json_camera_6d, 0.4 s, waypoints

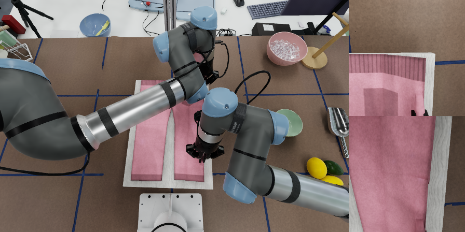R 104 163 628, -1 64 76, 100 5 -3, 12. L 121 -127 732, 13 48 87, 99 -2 -13, 12. Camera 797, 0 -34 -94
{"right": {"position": [0.104, 0.163, 0.628], "rotation": [0.054, -0.763, 0.644, 0.998, 0.049, -0.026], "gripper": 0.012}, "left": {"position": [0.121, -0.127, 0.732], "rotation": [0.043, -0.877, 0.479, 0.991, -0.024, -0.132], "gripper": 0.012}}

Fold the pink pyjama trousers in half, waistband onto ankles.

{"right": {"position": [0.015, 0.126, 0.534], "rotation": [0.105, -0.767, 0.633, 0.983, -0.017, -0.183], "gripper": 0.000}, "left": {"position": [0.027, -0.164, 0.639], "rotation": [0.066, -0.868, 0.492, 0.964, -0.072, -0.256], "gripper": 0.000}}
